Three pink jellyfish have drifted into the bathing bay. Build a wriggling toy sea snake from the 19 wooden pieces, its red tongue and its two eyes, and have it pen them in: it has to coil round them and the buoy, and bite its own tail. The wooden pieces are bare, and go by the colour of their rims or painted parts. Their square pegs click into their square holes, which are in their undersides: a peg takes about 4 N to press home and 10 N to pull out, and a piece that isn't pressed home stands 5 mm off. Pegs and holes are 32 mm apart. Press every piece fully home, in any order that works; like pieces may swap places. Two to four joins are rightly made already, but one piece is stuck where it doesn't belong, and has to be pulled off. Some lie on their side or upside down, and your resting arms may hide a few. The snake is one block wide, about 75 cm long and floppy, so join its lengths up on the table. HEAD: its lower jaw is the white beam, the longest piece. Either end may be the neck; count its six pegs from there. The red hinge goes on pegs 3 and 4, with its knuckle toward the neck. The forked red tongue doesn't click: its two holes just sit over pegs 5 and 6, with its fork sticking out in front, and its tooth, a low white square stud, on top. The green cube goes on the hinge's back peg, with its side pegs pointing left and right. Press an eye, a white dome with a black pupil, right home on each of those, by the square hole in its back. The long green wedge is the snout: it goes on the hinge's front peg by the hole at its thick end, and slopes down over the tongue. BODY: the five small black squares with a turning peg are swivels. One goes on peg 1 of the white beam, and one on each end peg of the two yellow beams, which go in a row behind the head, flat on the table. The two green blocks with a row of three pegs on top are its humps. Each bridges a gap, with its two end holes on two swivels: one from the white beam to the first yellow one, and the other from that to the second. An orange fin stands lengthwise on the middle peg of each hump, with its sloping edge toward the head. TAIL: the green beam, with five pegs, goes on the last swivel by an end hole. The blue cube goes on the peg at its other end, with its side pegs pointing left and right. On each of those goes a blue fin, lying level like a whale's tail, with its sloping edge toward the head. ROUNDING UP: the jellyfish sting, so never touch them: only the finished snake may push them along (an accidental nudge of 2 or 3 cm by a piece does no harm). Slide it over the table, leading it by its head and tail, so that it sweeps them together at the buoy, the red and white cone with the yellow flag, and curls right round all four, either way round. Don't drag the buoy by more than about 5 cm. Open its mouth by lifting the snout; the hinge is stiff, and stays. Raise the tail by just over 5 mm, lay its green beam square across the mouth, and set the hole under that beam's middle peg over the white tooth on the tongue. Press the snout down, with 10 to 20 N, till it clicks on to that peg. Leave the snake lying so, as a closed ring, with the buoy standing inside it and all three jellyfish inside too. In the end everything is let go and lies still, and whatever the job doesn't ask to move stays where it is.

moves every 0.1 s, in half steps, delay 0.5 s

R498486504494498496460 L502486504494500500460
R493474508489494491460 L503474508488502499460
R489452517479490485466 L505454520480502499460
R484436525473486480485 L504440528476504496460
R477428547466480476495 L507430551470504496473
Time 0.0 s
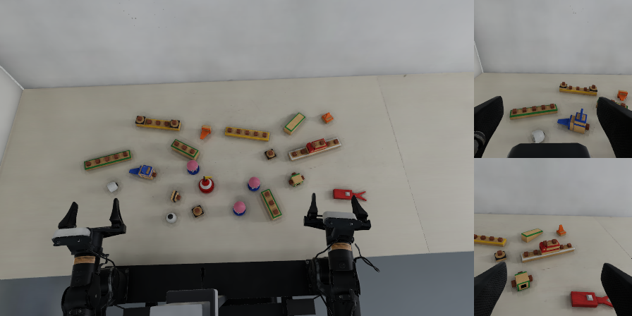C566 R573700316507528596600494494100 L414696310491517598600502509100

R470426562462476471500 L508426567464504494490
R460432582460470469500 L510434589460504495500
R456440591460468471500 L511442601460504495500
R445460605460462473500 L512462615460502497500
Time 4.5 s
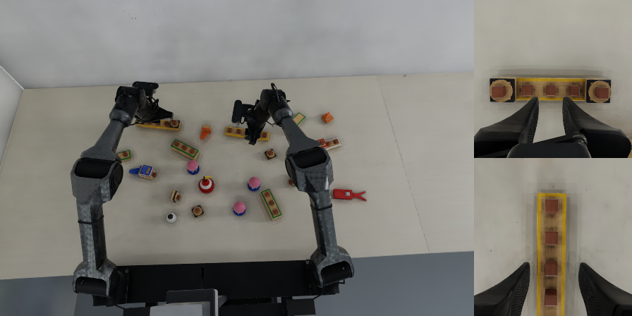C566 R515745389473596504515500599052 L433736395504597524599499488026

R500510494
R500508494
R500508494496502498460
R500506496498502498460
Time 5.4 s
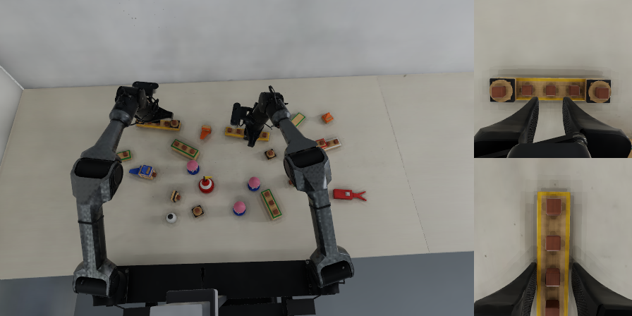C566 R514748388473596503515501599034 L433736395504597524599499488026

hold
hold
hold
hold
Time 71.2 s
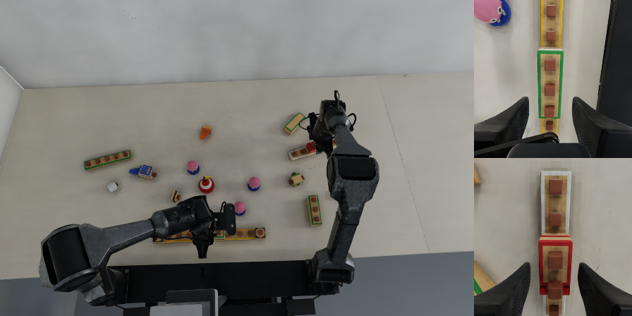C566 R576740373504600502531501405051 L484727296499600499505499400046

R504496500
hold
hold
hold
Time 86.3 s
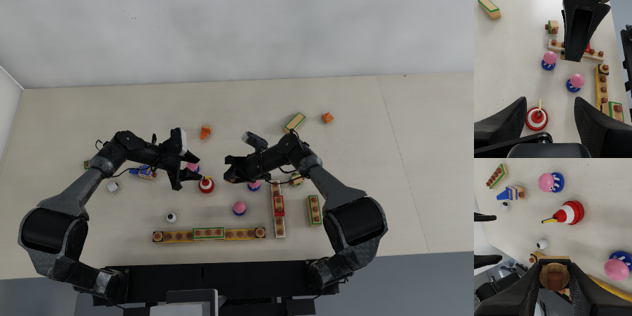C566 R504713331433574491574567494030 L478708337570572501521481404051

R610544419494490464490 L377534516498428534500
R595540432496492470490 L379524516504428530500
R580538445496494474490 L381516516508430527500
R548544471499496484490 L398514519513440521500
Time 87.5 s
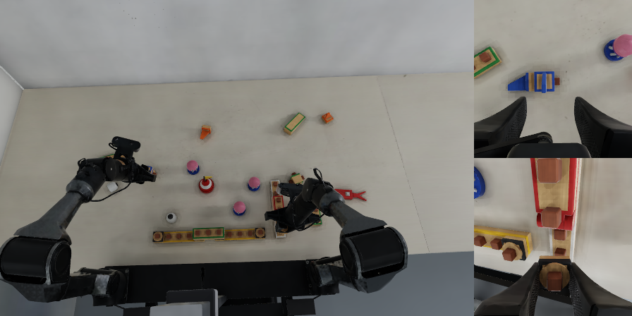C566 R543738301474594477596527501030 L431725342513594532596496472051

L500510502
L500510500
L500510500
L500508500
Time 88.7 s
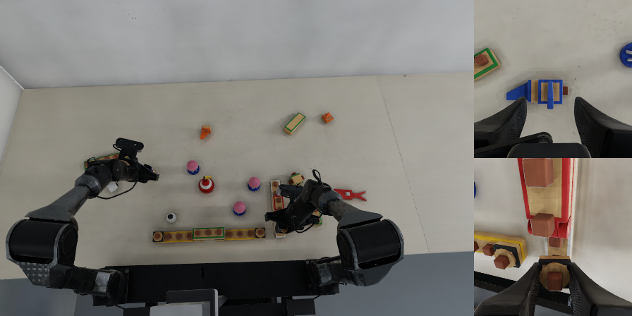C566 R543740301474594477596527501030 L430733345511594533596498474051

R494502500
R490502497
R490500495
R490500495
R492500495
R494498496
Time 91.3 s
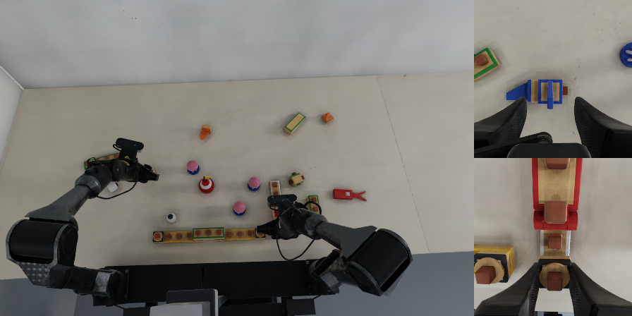C566 R542744299499600504600501506031 L430733345511594533596498474051

R513510487494500496490
R515512483494500494490
R517514481492500493490
R515514483494502494490
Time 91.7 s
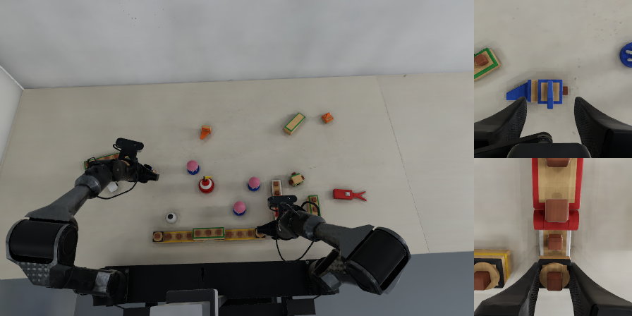C566 R543744300500600505600500505031 L430733345511594533596498474051

R515512485494500494490
R513510485494500496490
R513510485494500496490
R513510485494500496490
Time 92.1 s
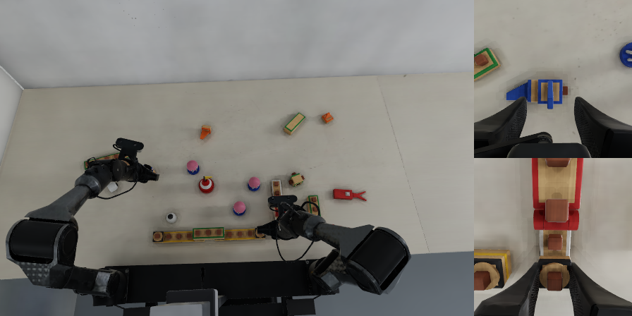C566 R543745300500600505600500505031 L430733345511594533596498474051

R513510485494500496490
R513510485494500494490
R513510485494500494490
R507504492498500498490
R502498502500500500490
R502500500500500500516
R506504494498500498516
R506504494498500498513
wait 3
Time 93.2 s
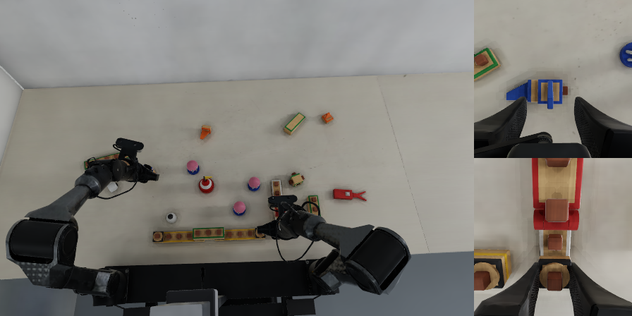C566 R543745300499600505600500505031 L430733345511594533596498474051

hold
hold
R500484502
R498468504
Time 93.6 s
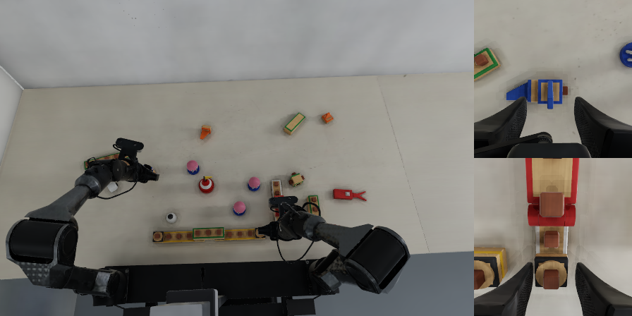C566 R544745299500600504600499505045 L430733345511594533596498474051

R507446515
R516430527
R539444547
R558462562
R578474567500500502506
R586478566502498502506
R585482552
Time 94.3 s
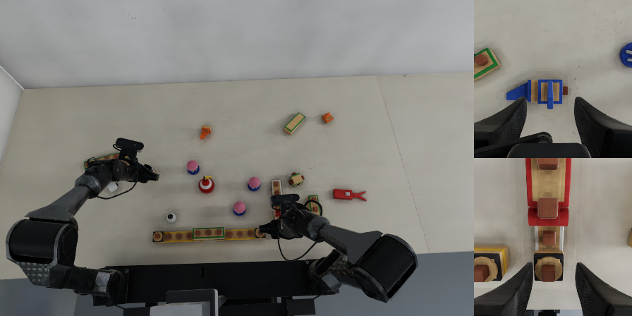C566 R545740300501600504600499505045 L430733345511594533596498474051

R577484541502498502500
R562498530
R549512523
R527524516
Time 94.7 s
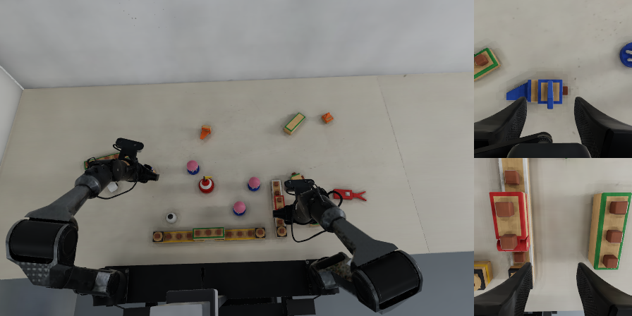C566 R556735310500600505600499503049 L430733345511594533596498474051

R511528517
R501520512
R497510508
R498502506
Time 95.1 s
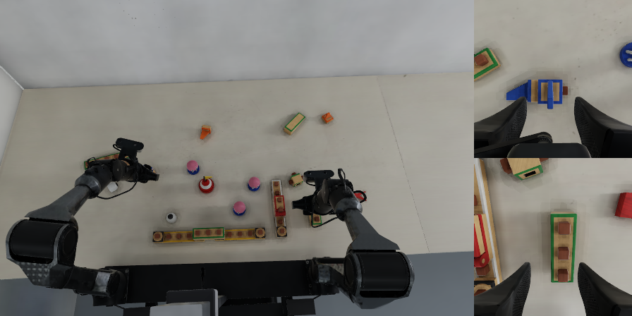C566 R569734315500600504600500503050 L430733345511594533596498474051

R498500504
R498500504
R498500504
hold
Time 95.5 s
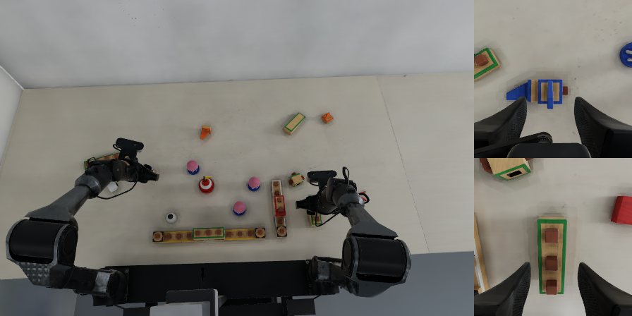C566 R571738317499600504600500504050 L430733345511594533596498474051

hold
hold
hold
R498516500500498498500
R496532500
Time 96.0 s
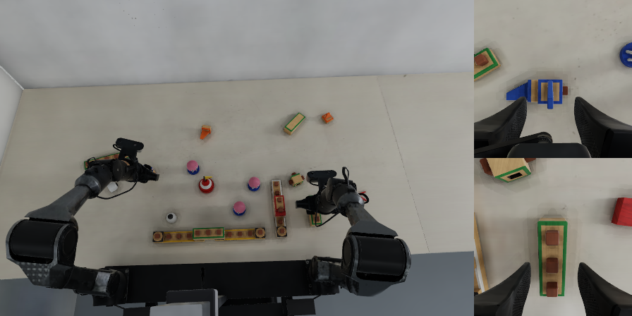C566 R571738317499600504600501504050 L430733345511594533596498474051

R496542500
R496544502
R498534504
R498524504
R498512502
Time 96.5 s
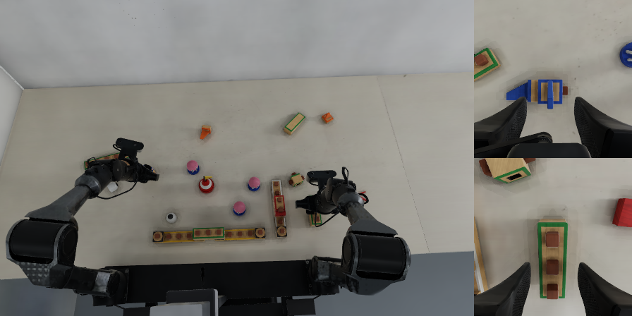C566 R571740317499600505600501504050 L430733345511594533596498474051

R496506500
R496502500
hold
hold
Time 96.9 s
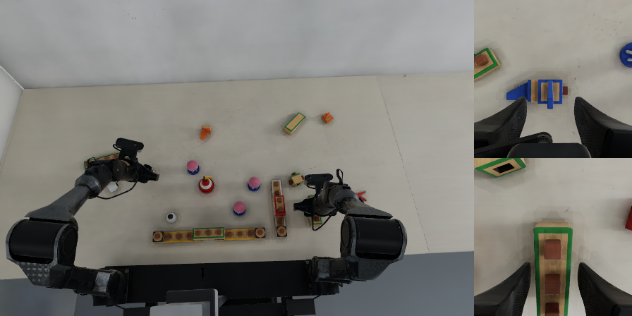C566 R571746317500600504600500504050 L430733345511594533596498474051

hold
R498500498500498500460
R498500498500498500460
R500500500500500500464
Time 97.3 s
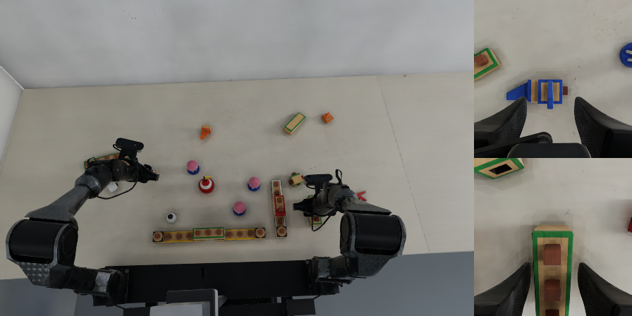C566 R571747318500600505600500504050 L430733345511594533596498474051

R500500500500500500469
R500500500500500500469
R500500500500500500469
hold
hold
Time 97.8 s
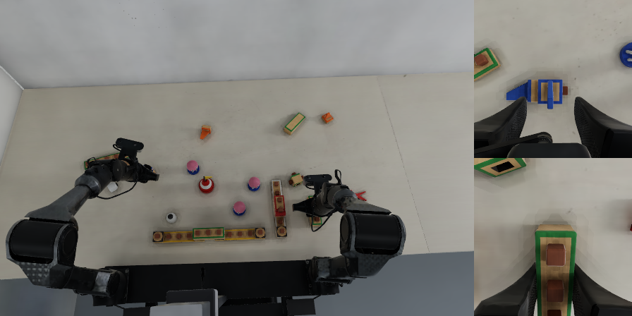C566 R571747318500600505600500505031 L430733345511594533596498474051

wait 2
R500482502
R498464502
R486438503500484500490
R474418502502470502490
R458414497502450502490
R446414492502436502490
R439432486502430502490
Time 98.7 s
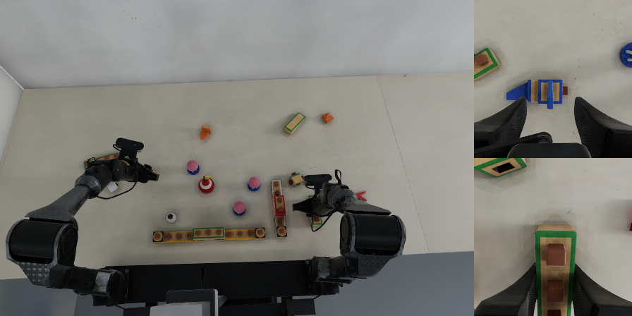C566 R571747318500600505600500505031 L430733345511594533596498474051

R437446482502428502490
R437466478502428502490
R439478478504426504490
R439486476506426504490
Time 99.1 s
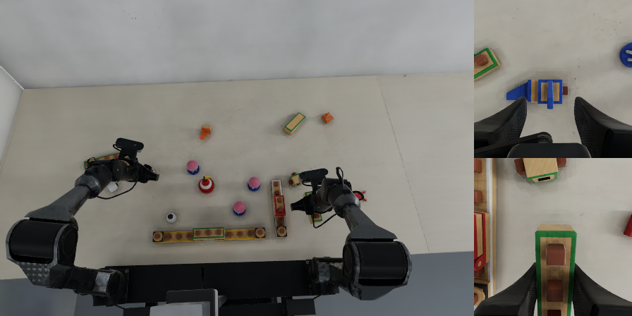C566 R566735318498600506598501522031 L430733345511594533596498474051

R440490474506426506490
R444494466504428506490
R447496460504428506490
R449498458504428504490
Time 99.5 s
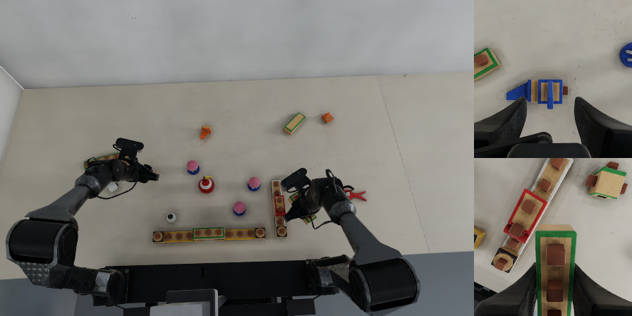C566 R554728314493600504578502563031 L430733345511594533596498474051

R453502457506430506490
R460504461506438506490
R466506468506446506490
R472512476506456506490
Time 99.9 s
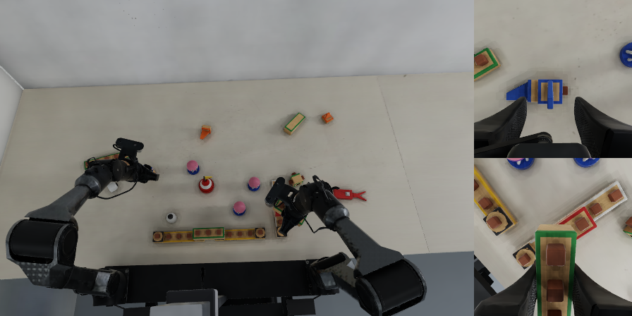C566 R545728310489599503550503587031 L430733345511594533596498474051

R475518480506464506490
R485526489504478504490
R492532495502488502490
R496522500
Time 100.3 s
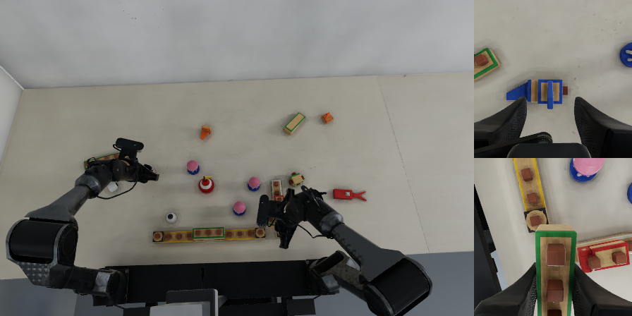C566 R538729302486599499514503599031 L430733345511594533596498474051

R498510502
hold
hold
hold
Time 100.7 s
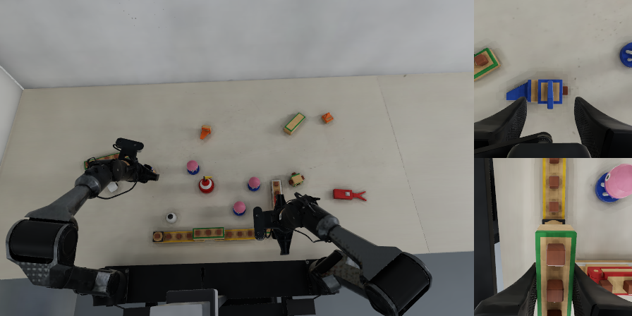C566 R534733299483599498495501600031 L430733345511594533596498474051

R502506498
R504510496500500498490
R504510498
R502506500
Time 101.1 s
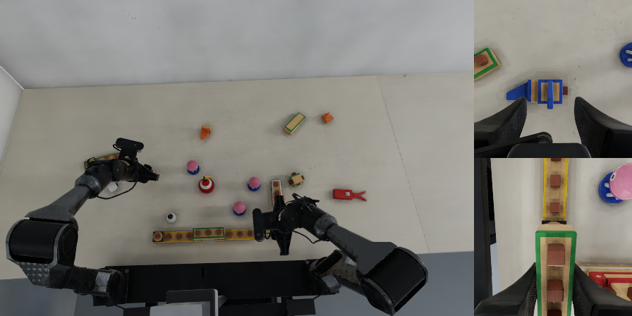C566 R534734299483599498494501600031 L430733345511594533596498474051

hold
hold
R500502500
hold
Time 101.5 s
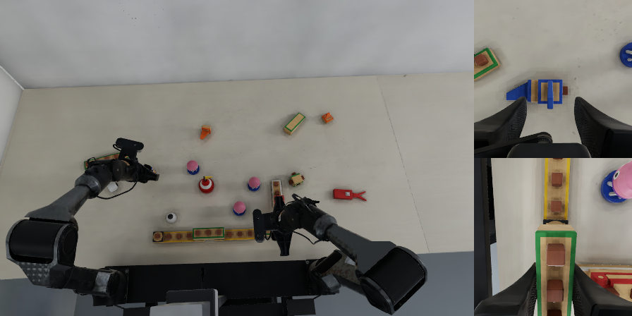C566 R534735299483599498494501600031 L430733345511594533596498474051

R502504500
R502504500
R502506500
R502508500
R500506500
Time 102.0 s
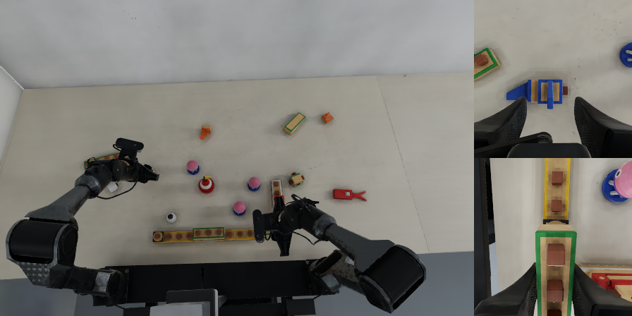C566 R534736299483599498494501600031 L430733345511594533596498474051

hold
hold
hold
R494502500
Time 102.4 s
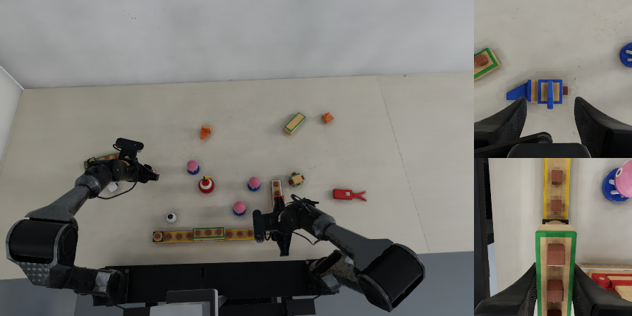C566 R534736299484599499494500600031 L430733345511594533596498474051

R490502501
R492502501
R492500501
R494500504
R496500504
R496500504
